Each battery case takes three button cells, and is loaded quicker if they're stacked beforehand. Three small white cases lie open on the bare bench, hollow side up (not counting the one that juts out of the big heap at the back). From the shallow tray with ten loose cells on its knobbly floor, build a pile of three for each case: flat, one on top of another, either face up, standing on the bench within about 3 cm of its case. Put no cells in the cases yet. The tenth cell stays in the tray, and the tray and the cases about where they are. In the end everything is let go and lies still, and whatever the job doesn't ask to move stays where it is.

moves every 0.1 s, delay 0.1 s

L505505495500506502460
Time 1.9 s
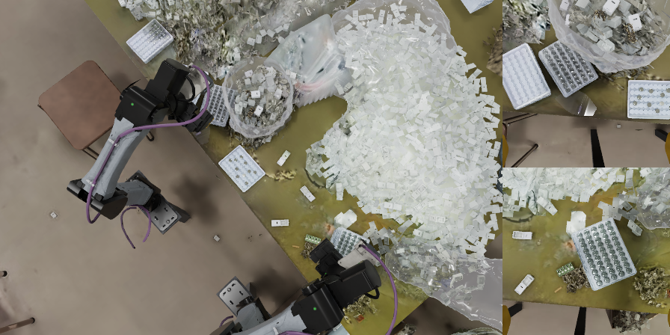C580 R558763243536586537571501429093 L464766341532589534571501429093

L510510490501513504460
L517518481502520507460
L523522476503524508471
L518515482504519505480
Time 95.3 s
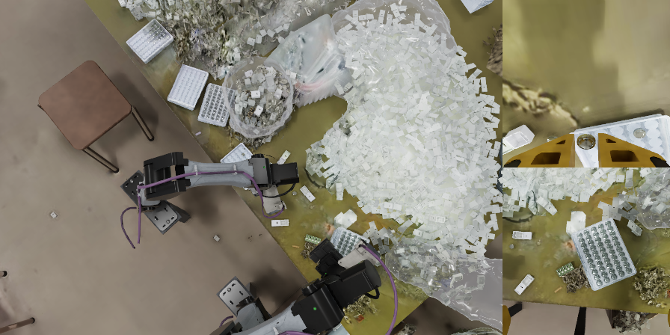C580 R558763243536586537570501429093 L513828296511599507408513462009

L523497464498510502500
L523498465498510502500
L522499465498511502500
L512497474498508502500
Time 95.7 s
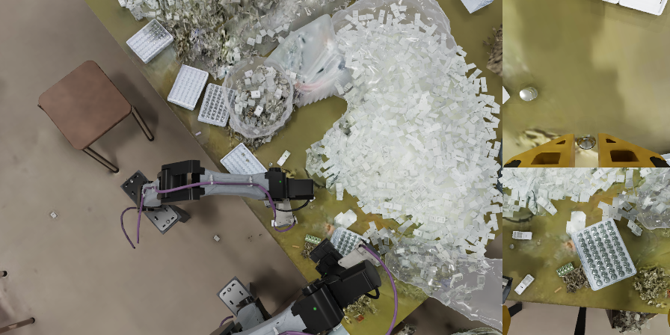C580 R558763243536586537570501429093 L524829286511599505405512473009

L508499477497508503500
L505499480497508503500
L508501479497509503500
L506501478497509502500
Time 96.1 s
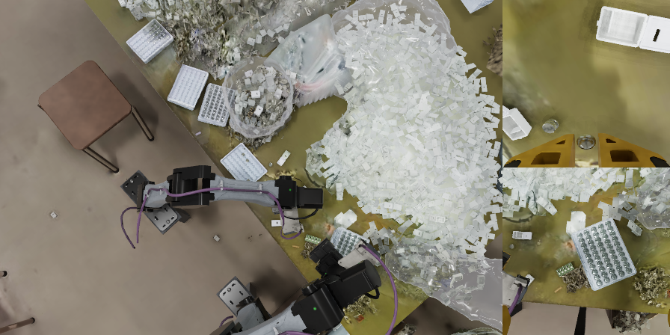C580 R558763243536586537570501429093 L529831282511599505403511478009

L501501480497507503500
L497501484497505503500
L496502486497503503500
L495503486497502503500
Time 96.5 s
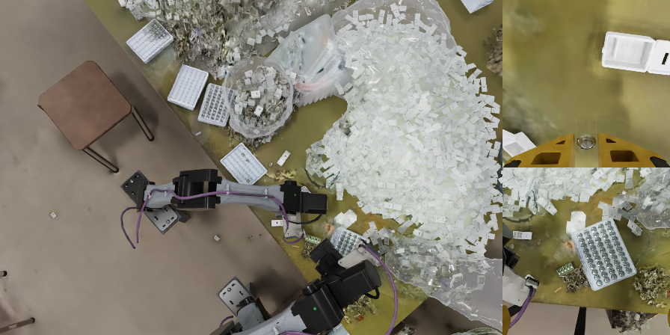C580 R558763243536586537570501429093 L530833280509599504402510482009

L496503486497502503500
L496503485497502503500
L497501486497502502500
L497498488497502501500
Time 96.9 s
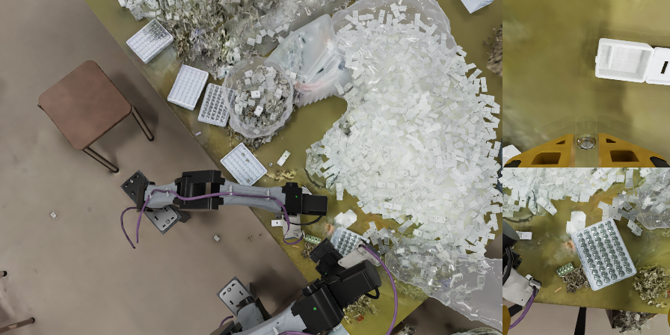C580 R558763243536586537570501429093 L529836279506600504402507483009

L498495488497501501500
L498494489497501501500
L498494488497501501500
L498494489497501501500
L497495490497501501500
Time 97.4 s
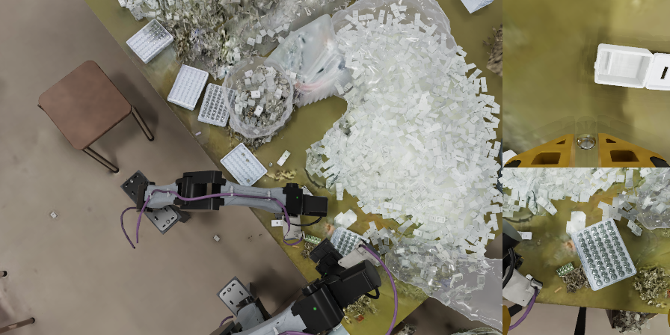C580 R558763243536586537570501429093 L529836279507600504402507483009

L497496493
L498497497
L499497499
L500498500
